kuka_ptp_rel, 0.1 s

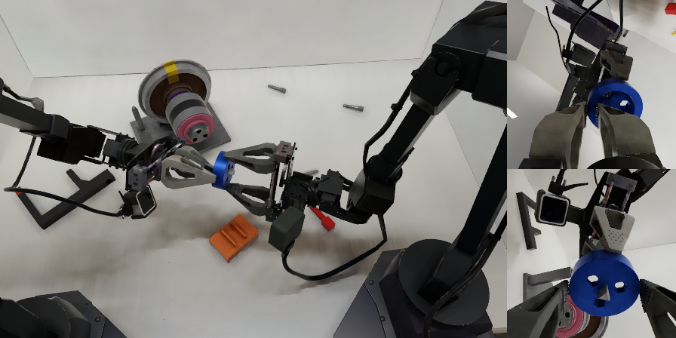R joints 36 14 72 -29 -86 -74, 212 -12 223, 43 90 1, 23 -12 97, 61. L joints -13 21 40 -79 96 -58, 204 23 236, -44 -90 0, 78 -38 -50, 10. Camera -119 -3 715, 56 -8 -83, -15 -99 -1

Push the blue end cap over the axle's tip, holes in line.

R: PTP_REL {A1 -0.07, A2 0.06, A3 0.00, A4 -0.12, A5 -0.05, A6 0.00}
R: GRIP(20.6)
L: GRIP(22.5)
